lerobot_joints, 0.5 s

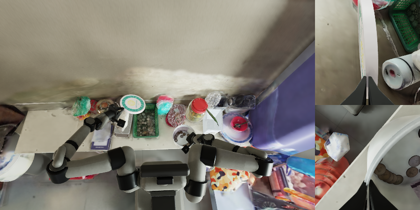R joints -30 100 -67 -145 -38 6 -50, 238 -227 135, 4 6 -100, 77 63 7, 2. L joints -29 104 -38 -129 -19 -24 1, 424 228 332, 62 -61 -50, -36 35 -87, 2. Camera -90 35 1350, 46 -3 -89, -4 -100 1
{"right_j1.pos": -29.9, "right_j2.pos": 99.6, "right_j3.pos": -67.0, "right_j4.pos": -145.5, "right_j5.pos": -38.1, "right_j6.pos": 5.8, "right_j7.pos": -49.7, "right_grip.pos": 2, "left_j1.pos": -29.0, "left_j2.pos": 104.0, "left_j3.pos": -38.1, "left_j4.pos": -128.7, "left_j5.pos": -19.3, "left_j6.pos": -24.1, "left_j7.pos": 1.1, "left_grip.pos": 2}

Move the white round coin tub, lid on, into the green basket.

{"right_j1.pos": -37.8, "right_j2.pos": 87.1, "right_j3.pos": -67.2, "right_j4.pos": -145.9, "right_j5.pos": -35.6, "right_j6.pos": 9.2, "right_j7.pos": -60.8, "right_grip.pos": 0, "left_j1.pos": -29.0, "left_j2.pos": 104.0, "left_j3.pos": -38.1, "left_j4.pos": -128.7, "left_j5.pos": -19.3, "left_j6.pos": -24.1, "left_j7.pos": 1.1, "left_grip.pos": 0}
